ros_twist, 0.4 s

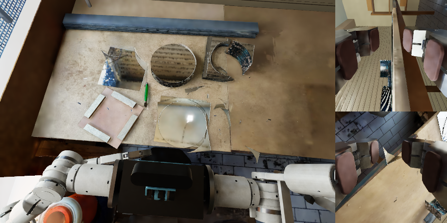R 67 -589 140, 35 43 -83, 46 69 55, 51. L 146 98 5, 25 -97 1, 3 0 -100, 51. Camera 68 -9 1088, 31 2 -95, 8 -100 1

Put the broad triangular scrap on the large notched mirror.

right_twist: {linear: {x: -0.023, y: -0.006, z: -0.029}, angular: {x: 0.14, y: -0.28, z: -0.30}}
right_gripper: {position: 0.051}
left_twist: {linear: {x: 0.000, y: 0.000, z: 0.000}, angular: {x: 0.00, y: 0.00, z: 0.00}}
left_gripper: {position: 0.051}
